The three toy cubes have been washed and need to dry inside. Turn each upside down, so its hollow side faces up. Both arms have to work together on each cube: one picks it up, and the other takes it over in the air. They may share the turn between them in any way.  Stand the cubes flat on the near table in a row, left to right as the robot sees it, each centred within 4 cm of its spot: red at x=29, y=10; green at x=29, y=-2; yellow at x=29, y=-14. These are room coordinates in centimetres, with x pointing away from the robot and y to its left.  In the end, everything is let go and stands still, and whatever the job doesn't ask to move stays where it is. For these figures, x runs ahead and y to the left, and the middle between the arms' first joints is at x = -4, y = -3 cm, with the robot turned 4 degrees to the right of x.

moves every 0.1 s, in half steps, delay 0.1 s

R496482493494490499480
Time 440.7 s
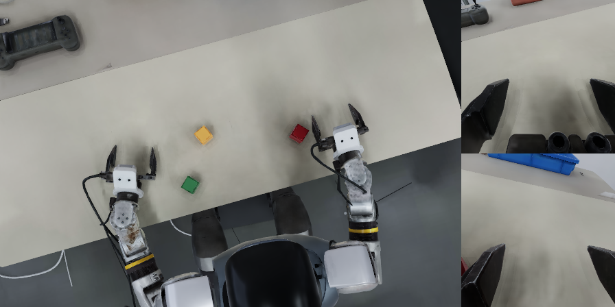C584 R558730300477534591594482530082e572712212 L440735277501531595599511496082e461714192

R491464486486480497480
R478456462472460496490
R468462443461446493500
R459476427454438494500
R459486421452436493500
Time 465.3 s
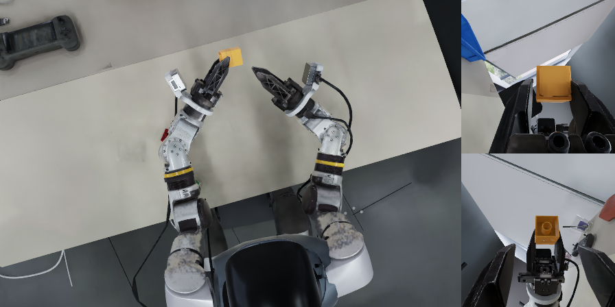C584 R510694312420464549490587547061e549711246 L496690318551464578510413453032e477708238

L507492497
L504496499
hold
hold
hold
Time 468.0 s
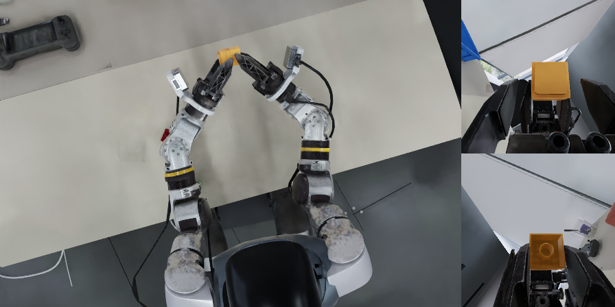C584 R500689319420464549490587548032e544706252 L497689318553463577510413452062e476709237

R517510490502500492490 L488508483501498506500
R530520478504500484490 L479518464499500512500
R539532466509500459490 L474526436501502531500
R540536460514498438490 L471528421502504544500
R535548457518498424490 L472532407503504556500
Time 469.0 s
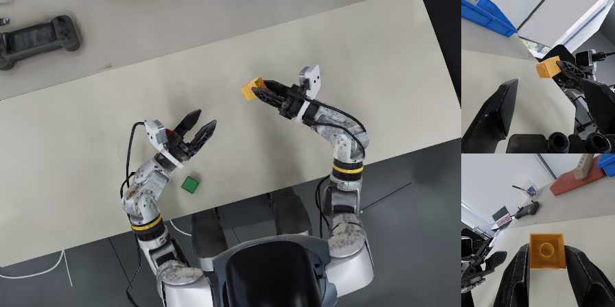C584 R513708306415526547552559562032e560709246 L485705286566502575557434451062e461714210

R524578477518502420490 L463540403504502563500
R523580481518502420490 L459540404504500564500
R522580487518502422490 L456536406506498565500
R523580491518504422490 L453536409507498565500
R519568496512504447490 L452534413508500563500
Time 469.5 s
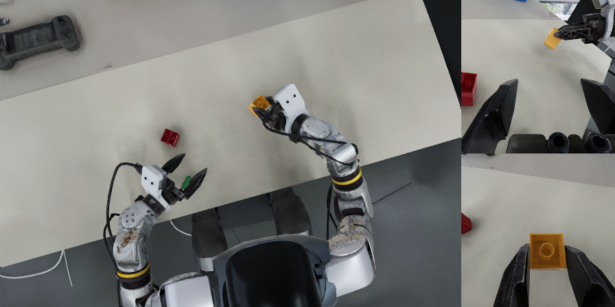C584 R515725301441563551572512568032e565709245 L478716263560532573579464450062e455707187

R516552502509504471490 L452532415507500565500
R515536506504506491490 L459526429507500557500
R515528508501506494490 L464520442507500549500
R515514508502506499490 L472512471505500532500
R513508507502506499490 L480506487502498519500e502480484
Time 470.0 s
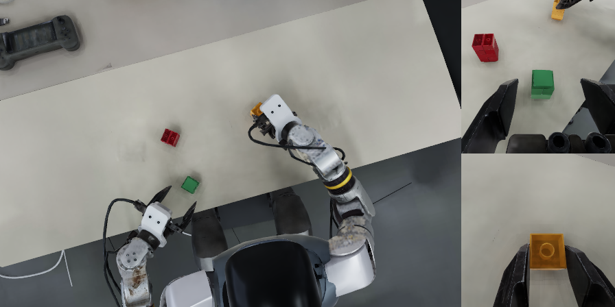C584 R515733300448568552572502569032e565709244 L472722248547547574586495449062e460698170

R515504508500506498490 L485504494500498510500
R515504506500506498490 L487506493499498506500
R515504506 L489506493
R513504505 L487508493495496505500
R513504505 L489506495497496505500
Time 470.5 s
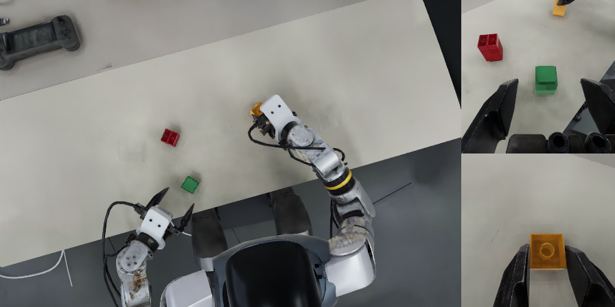C584 R515733300448567553573502569032e565710243 L471722248546548575586498448062e460696169

R510504502 L493504496
R506504501
R504502501
hold
hold
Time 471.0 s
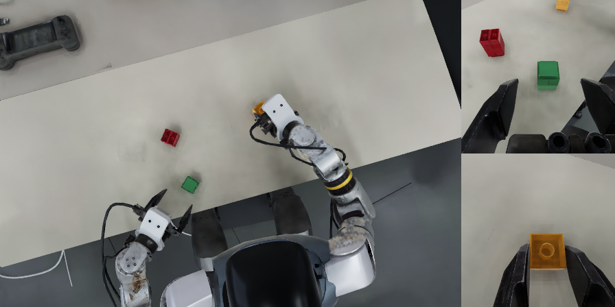C584 R517733301449567554574501567032e565710243 L470722247544550575586499449062e459697170

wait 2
R500502498498500500531 L507516512491500504500
R500502498498500500531 L515534524481500510500
R500500500500500500525 L522550530473500512500
R495492505503498503506 L525560526468498513500
R495492503 L522554519475498511500
R496494501 L518546512480498506500
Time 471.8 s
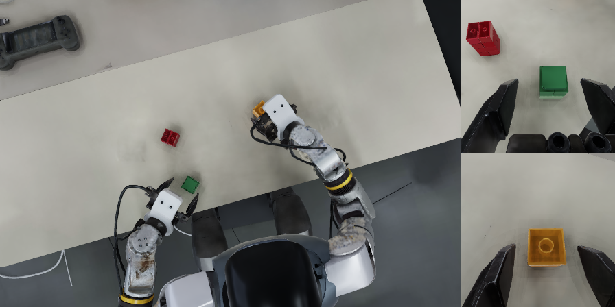C584 R517734300450568554574501567061e565710243 L474730254539563567586500450062e453700178

R498496501 L511532507489498504500e486504525
R498496501 L506524508493500503500e487500520
R498496501 L508514502
L507504504
L504502501499500498460
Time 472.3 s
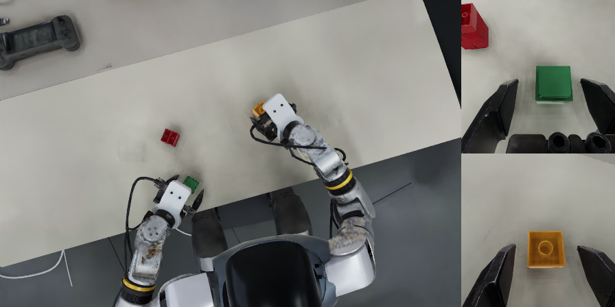C584 R517734301450568554574501567061e565710243 L475734256537567564587500450056e450702183

L502502500499500498460
L502502500499500498460
L502502500499500498470
L502502500498500500470
L502502500498500500470
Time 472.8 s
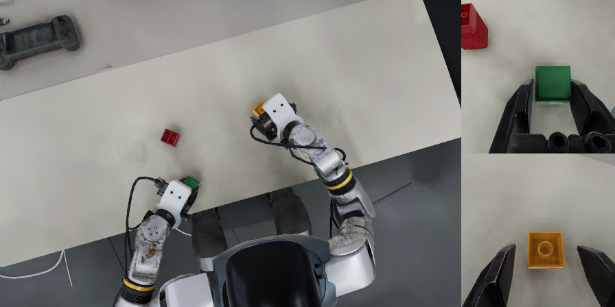C584 R517734301450568554574501567061e565709243 L476734256538567564587499450032e450703184

R505478495499500504500 L506482510500500490490
R510456490498500508500 L510460521502498482490
R510440490492500533500 L519434552505496460490
R506438491487500557500 L526422572505494442490
R506436499483502572500 L532424585504494429490
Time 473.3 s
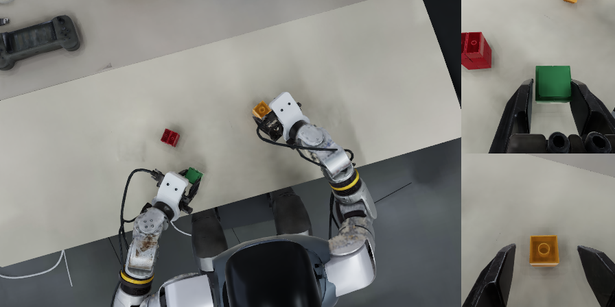C584 R519724299437558551572519567061e566710242 L480722267552552568585479452032e452708195

R503432505482502578500 L531430587503492425490
R499434512482500580500 L532434592503494425490
R499436514481500582500 L532436594503492427490e537520587
R495438519481500582500 L533436598505492427490
R493436523481500582500 L534432600507492426490
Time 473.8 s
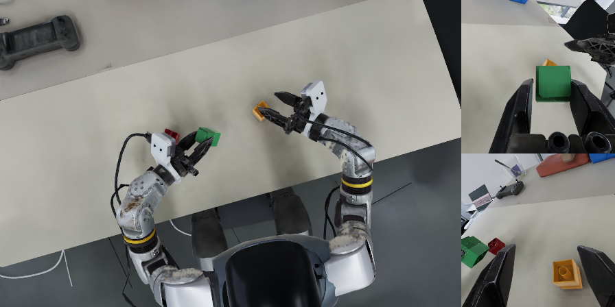C584 R518711302415523547550561562061e564711241 L487709286567518572566440454032e460714214

R490438526482500580500 L533432604509494426490
R487442528480500579500 L531432604509492426490
R483448529480500579500 L531432604508492428490
R479452530482498578500 L532432602508494428490
R473462529486498560500 L525442586508494440490
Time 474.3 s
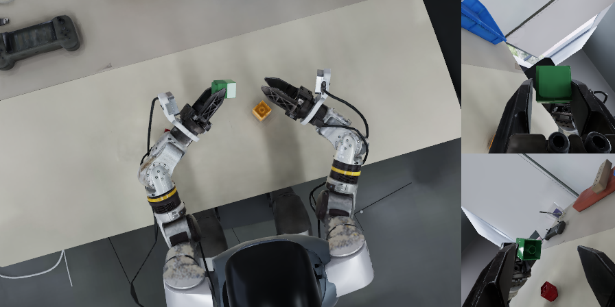C584 R514698309415477548506586552061e555712244 L495694309561477576527415454032e472713230

R471470526490498543500 L521454569507494452490
R480484514493498523500 L514470538506496475490
R489494504495498511500 L509478516507500489490
R492498498 L507480504507502497490
R491498496 L512478501508504500490
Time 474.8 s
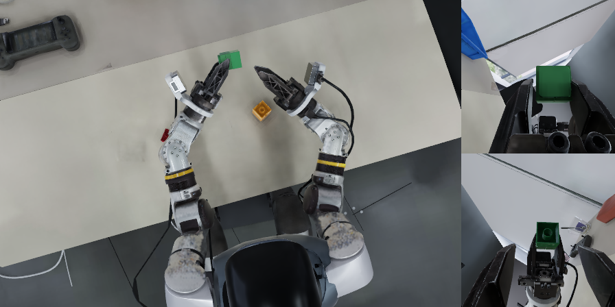C584 R511695312421465550491587548061e550711246 L496692318552466578510411455032e478708238

R491498496 L512476501508502502490
R491496496 L512476501508502502490
R493498496 L508480500
R495498497 L506488499
R495500497 L504494499
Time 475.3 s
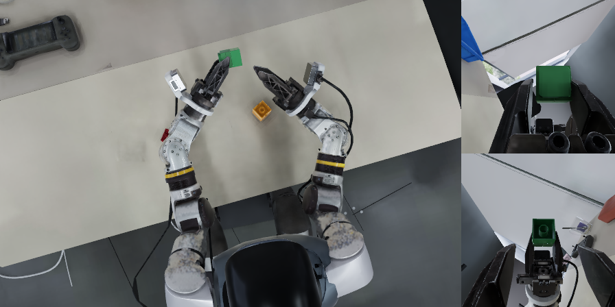C584 R511694312421464549490587547061e549711246 L496689318551463577510413452032e478708238

L504496501
hold
hold
hold
hold
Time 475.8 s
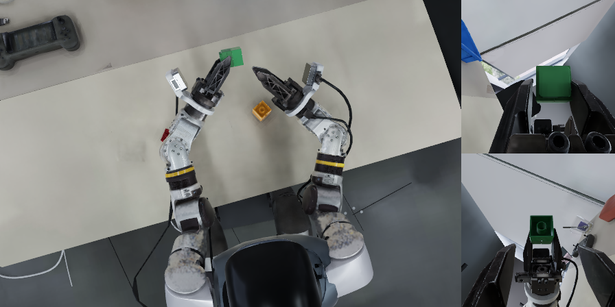C584 R511694312421464549489587547061e549710247 L497688318552463577510413451032e478708238

R478488513
R459478527
R451478534
R458486531
R468494523
R478496517
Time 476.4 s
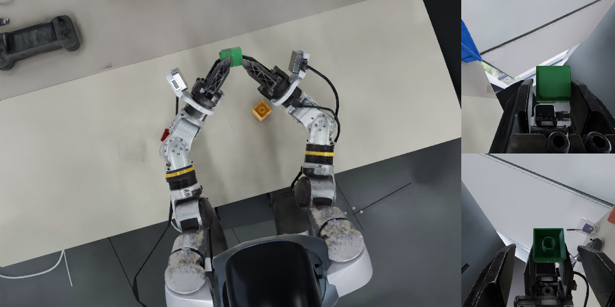C584 R501689317421463548488587547061e545707251 L497689318552463577510413451032e478708238

R488502509
R495502505
R498502501501500496460
R498500501500500498460
R498502501500500498460
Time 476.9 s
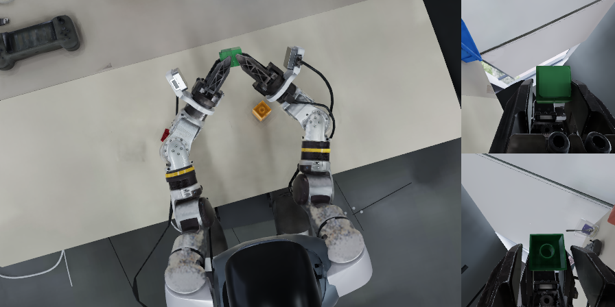C584 R500689318421463549488588547032e544706252 L497689318552463577510413451032e478708238

R500500502500502498469
R500500500502502499469
R500500500502500499469
L500500498500502500532
L500500498500502500532
